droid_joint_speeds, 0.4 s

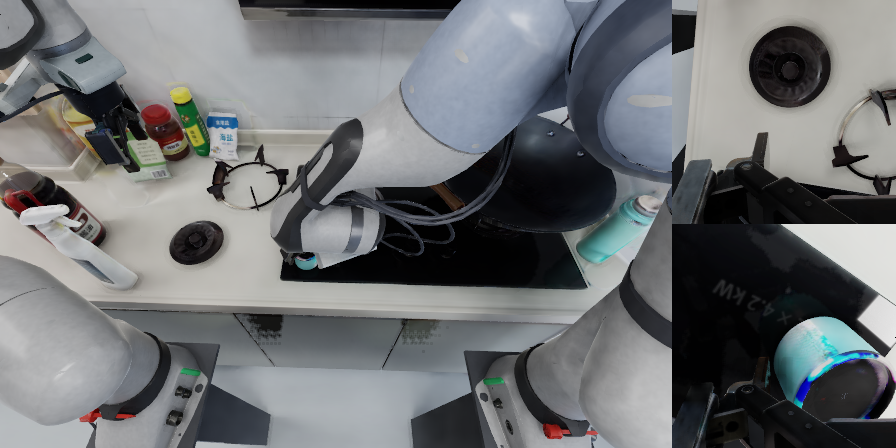R joints 48 20 13 -139 51 172 -23, 283 92 23, -1 33 -94, -53 80 29, 87. L joints -28 -45 30 -150 21 110 64, 346 395 290, 3 -1 -100, 97 22 3, 87. Camera -102 -3 687, 59 3 -81, 3 -100 -1

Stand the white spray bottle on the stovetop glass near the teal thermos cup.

[0.02, -0.52, -0.18, -0.26, -0.36, -0.30, 0.30, 0.00, 0.34, -0.39, 0.11, -0.02, 0.19, -0.38, 0.40, 0.00]
